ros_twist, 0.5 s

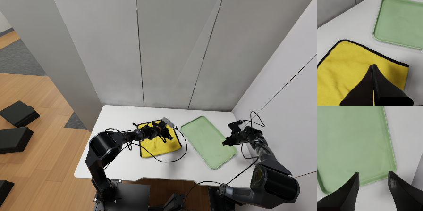R 288 -395 159, 30 -5 -95, 34 -92 16, 46. L 343 -1 145, 52 -48 -70, -66 -75 3, 0. Camera -113 55 908, 66 1 -75, 6 -100 3

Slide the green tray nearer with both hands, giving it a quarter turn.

right_twist: {linear: {x: 0.036, y: -0.041, z: -0.051}, angular: {x: 0.01, y: 0.18, z: 0.09}}
right_gripper: {position: 0.046}
left_twist: {linear: {x: 0.024, y: -0.100, z: -0.043}, angular: {x: 0.01, y: 0.00, z: -0.10}}
left_gripper: {position: 0.000}
